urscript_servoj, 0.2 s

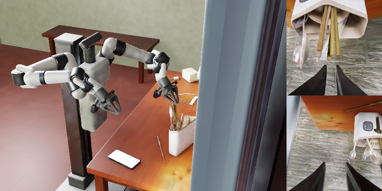R joints -132 111 -109 -138 -73 -43 -27, 333 -259 253, 78 -2 -63, -3 100 -7, 29. L joints -57 28 -35 -116 -62 -50 -74, 551 -53 248, 68 -25 -69, 35 94 1, 14. Torso joints 480. Base. Camera 1034 -1515 1133, -36 80 -49, 91 41 0
servoj([-2.3061, 1.9434, -1.9065, -2.4095, -1.2751, -0.7462, -0.4673]) # right
rq_move(174) # right
servoj([-0.9981, 0.4880, -0.6161, -2.0270, -1.0819, -0.8807, -1.2911]) # left
rq_move(216) # left
set_torso([0.480])
set_base([0.000, 0.000, 0.0000])

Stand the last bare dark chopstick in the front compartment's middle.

rq_move(173) # right
servoj([-0.9986, 0.5612, -0.6160, -2.1386, -1.0182, -0.8558, -1.3163]) # left
rq_move(213) # left
set_base([0.000, 0.000, -0.0001])
